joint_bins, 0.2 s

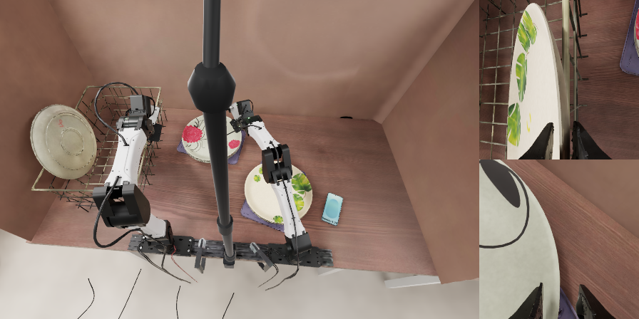R joints 24 152 135 -28 -1 -18, 622 23 78, 64 30 -70, 58 -79 20, 20. L joints 9 85 83 -53 -13 16, 369 360 258, 51 33 -80, 8 -94 -34, 14. Camera -180 -30 964, 54 2 -84, 8 -100 2

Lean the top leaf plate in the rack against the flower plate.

128 128 128 128 128 128 52 127 128 128 129 126 127 37
